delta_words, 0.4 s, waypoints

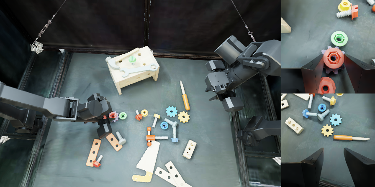R 256 601 278, -33 94 -7, -20 1 98, 33. L -130 763 251, 59 77 23, 38 -1 -93, 32. Camera 793, 0 90 43, 100 0 0

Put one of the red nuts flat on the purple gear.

R tipaway 0 open 1 L left 1 down 4 tipaway 0 close 4
